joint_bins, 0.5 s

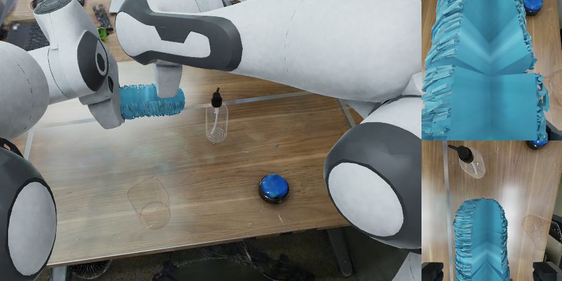R joints 7 15 21 -100 6 120 155, 570 59 342, 1 21 -98, -100 -6 -2, 78. L joints 3 9 -9 -119 -12 129 133, 572 164 263, 2 -18 -98, -100 -4 -1, 67. Camera 5 27 880, 57 -9 -82, -15 -99 0

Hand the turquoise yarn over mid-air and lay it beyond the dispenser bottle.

141 128 114 129 133 126 127 254 128 128 128 128 128 128 128 204
